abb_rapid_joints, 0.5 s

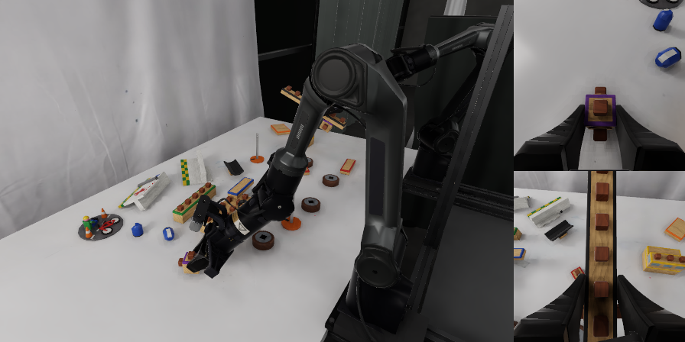R joints 42 70 -41 -55 32 75, 303 -161 217, 79 9 -60, 10 -99 -2, 31. L joints 4 103 -24 -39 -30 14, 329 386 35, 61 36 -70, 51 -86 0, 31. Camera -47 715 497, 50 -73 -47, -83 -56 0
T_ROB_R: MoveAbsJ [42.1,69.9,-40.6,-55.1,32.4,75.1], vmax, fine, tool0;
T_ROB_R: g_MoveTo 31.3;
T_ROB_L: MoveAbsJ [4.3,103.2,-24.4,-38.6,-29.8,13.7], vmax, fine, tool0;
T_ROB_L: g_MoveTo 30.9;

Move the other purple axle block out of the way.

T_ROB_R: g_MoveTo 0.0;
T_ROB_L: MoveAbsJ [4.0,105.5,-23.6,-33.7,-32.4,8.8], vmax, fine, tool0;
T_ROB_L: g_MoveTo 0.0;
